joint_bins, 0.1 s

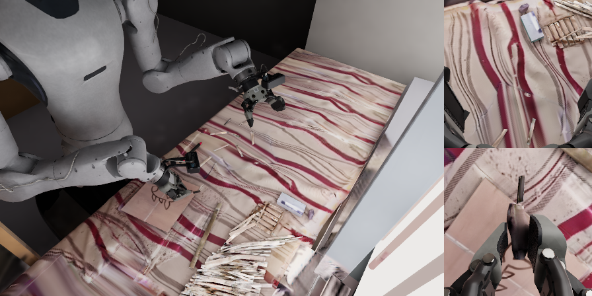R joints -73 -79 46 -101 -77 -5 70, 346 41 58, 32 40 -86, 78 -62 0, 21. L joints 83 -84 -117 -117 62 -35 -69, 458 346 231, 78 -22 -58, -27 -96 -1, 121. Camera 773 -302 859, -42 53 -74, 78 62 0

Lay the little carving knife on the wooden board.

121 136 131 119 130 128 128 0 128 128 128 128 128 128 128 255
